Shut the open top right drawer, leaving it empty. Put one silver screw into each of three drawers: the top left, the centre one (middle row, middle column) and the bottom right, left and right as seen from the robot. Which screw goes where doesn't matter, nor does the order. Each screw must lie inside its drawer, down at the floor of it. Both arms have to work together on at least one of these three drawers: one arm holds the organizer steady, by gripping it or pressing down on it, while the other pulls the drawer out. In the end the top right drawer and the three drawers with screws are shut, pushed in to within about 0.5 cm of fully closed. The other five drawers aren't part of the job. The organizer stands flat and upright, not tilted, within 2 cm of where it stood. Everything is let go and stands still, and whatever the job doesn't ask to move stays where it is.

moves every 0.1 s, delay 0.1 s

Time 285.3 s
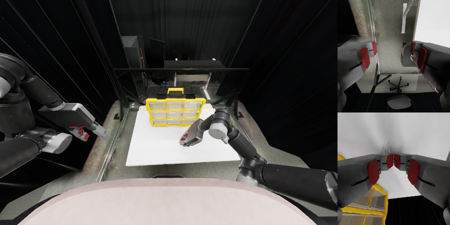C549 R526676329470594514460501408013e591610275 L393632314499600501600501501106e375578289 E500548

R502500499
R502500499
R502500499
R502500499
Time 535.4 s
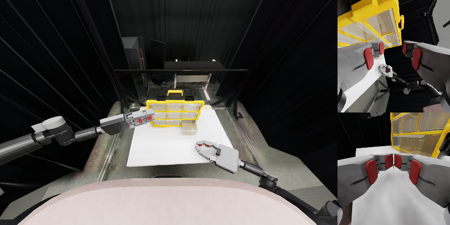C548 R551670321414516548549503587009e630615223 L476612345589508545520405477061e345582259 E500548

R500502500
R500502500500500499500
R499502500
R499502500499500499500
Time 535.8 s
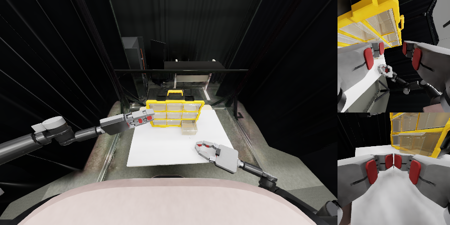C548 R551672321414517549550504587009e630615223 L476612345589508545520405477061e345582259 E500548

R500502500
R500501500
R500502500
R500502500500501500500
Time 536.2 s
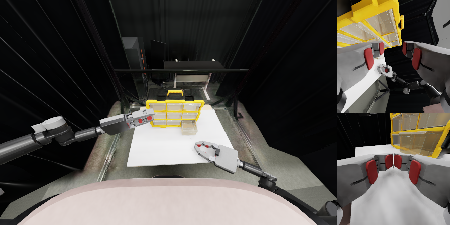C548 R551672321414518548550504587009e630615223 L476612345589508545520405477061e345582259 E500548

R499501501
R499501500
hold
R500501500499500499500
